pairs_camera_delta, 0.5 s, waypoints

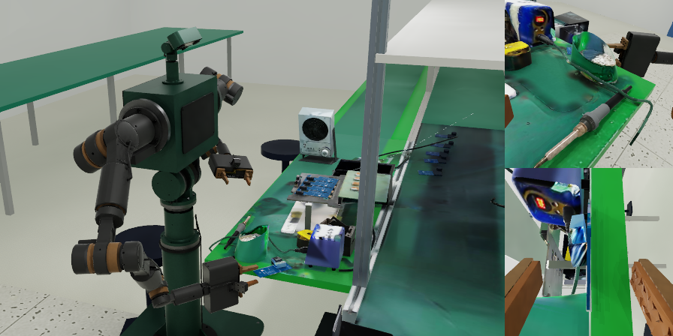R 3 306 1652, 87 -17 46, 0 94 34, 40. L -50 47 1980, 27 50 -82, -94 -6 -34, 71. Camera 857, 0 -94 -34

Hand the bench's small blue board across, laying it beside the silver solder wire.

R: position x=+7 y=-2 z=+1 rotation rx=+0.0 ry=+0.1 rz=+0.0 grip=-18 | L: position x=+0 y=+0 z=+0 grip=+1
